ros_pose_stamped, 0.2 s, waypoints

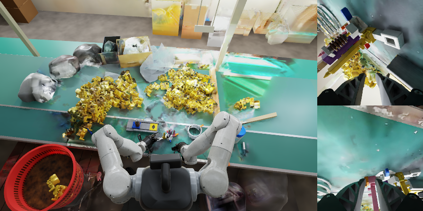R 336 -134 70, 57 14 -81, -11 99 10, 19. L 427 22 69, 68 -64 -36, 27 67 -69, 17. Camera -119 31 1310, 54 -2 -84, -5 -100 -1
right_pose: {position: {x: 0.3356, y: -0.1344, z: 0.0699}, orientation: {x: -0.035, y: 0.951, z: 0.065, w: 0.300}}
right_gripper: {position: 0.0185}
left_pose: {position: {x: 0.4274, y: 0.0218, z: 0.0685}, orientation: {x: -0.029, y: 0.823, z: -0.402, w: 0.401}}
left_gripper: {position: 0.0174}

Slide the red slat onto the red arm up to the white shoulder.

right_pose: {position: {x: 0.3362, y: -0.1833, z: 0.1016}, orientation: {x: 0.093, y: 0.969, z: 0.076, w: 0.216}}
right_gripper: {position: 0.0187}
left_pose: {position: {x: 0.4275, y: 0.0218, z: 0.0685}, orientation: {x: -0.033, y: 0.823, z: -0.406, w: 0.396}}
left_gripper: {position: 0.0172}
